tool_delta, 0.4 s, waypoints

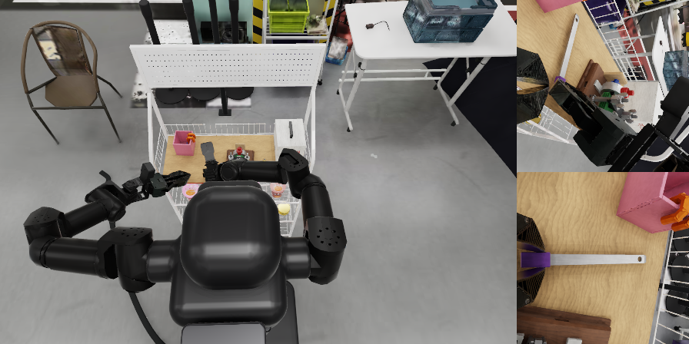R -186 1229 707, -16 83 53, 96 0 28, 17. L -279 1156 641, 74 42 53, 58 0 -81, 0. Camera 1268, 2 87 50, 100 -2 0

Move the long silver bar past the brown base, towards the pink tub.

R499499502500500500483 L500500501500500500500
